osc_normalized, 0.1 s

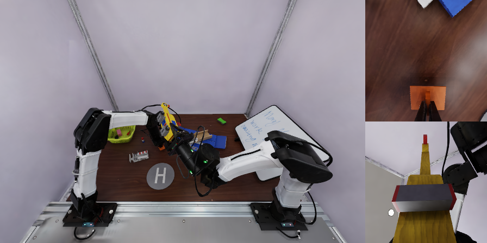R 200 56 311, 76 56 32, -7 56 -83, 44. L 344 146 44, 9 -12 -99, -87 -50 -2, 5. Camera -171 0 651, 78 1 -63, 0 -100 -1

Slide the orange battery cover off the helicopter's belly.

[0.000, 0.000, 0.000, 0.000, 0.000, 0.000, 1.00, 0.000, 0.001, -0.017, -0.002, -0.003, -0.005, 0.98]
